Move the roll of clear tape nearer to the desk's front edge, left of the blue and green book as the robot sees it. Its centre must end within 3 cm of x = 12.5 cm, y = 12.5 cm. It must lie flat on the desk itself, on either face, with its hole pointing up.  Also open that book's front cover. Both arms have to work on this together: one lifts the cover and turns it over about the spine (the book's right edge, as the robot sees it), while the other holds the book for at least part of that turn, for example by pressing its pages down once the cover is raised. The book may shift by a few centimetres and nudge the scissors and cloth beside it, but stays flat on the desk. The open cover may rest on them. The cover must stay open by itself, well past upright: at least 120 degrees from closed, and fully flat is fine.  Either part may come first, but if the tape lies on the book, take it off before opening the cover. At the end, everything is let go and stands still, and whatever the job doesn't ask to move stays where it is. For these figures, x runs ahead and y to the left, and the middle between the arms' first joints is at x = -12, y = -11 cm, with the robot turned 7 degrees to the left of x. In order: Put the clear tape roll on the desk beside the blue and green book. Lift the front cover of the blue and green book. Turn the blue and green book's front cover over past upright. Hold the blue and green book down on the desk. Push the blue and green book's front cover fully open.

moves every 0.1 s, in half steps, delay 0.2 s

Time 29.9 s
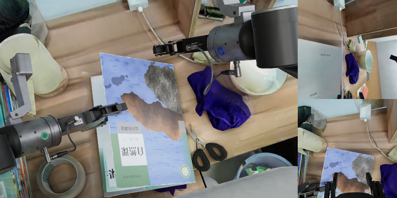C571 R507663332454583531588538529060e608640288 L486680309573556540557418511039e407639210

R487496493494500501500 L582444497503502505500
R489498494e504474519 L564462497502502502500
R490496498498500502500e510466519 L545472499e528528524
R501498504 L523486499e518520510
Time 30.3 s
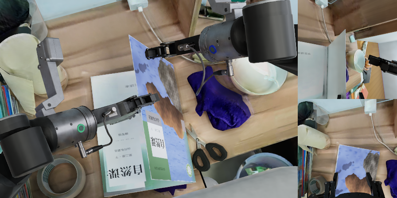C571 R503663330452584527587541527060e608635292 L501669309570558542560421510039e410643216

R503498505 L508492500
hold
hold
hold
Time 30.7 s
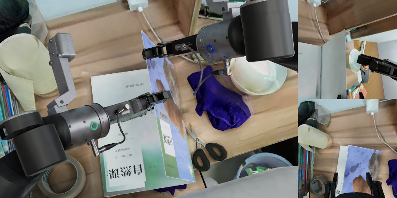C571 R503662330452584527587541527060e608633293 L504667309570558542560421510039e412645218

hold
R490524508
R478548516
R473556511498500500469
R476550507498500500469e488500510
R485528501498500500481e500486512 L473496494503498505500
